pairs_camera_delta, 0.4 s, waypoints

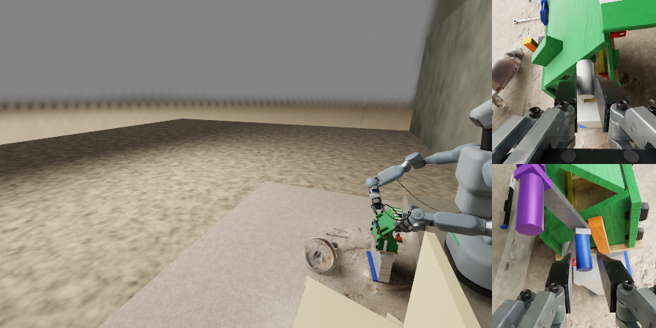R 1012 414 1862, -6 86 -51, -92 16 37, 24. L 931 415 1541, 10 46 88, 93 27 -25, 15. Camera 1219, 0 -96 -28

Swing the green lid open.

R: position x=+9 y=-4 z=-5 rotation rx=+3.3 ry=-2.4 rz=+8.5 grip=-1 | L: position x=-3 y=-3 z=+0 rotation rx=-0.8 ry=+0.1 rz=-1.7 grip=-15
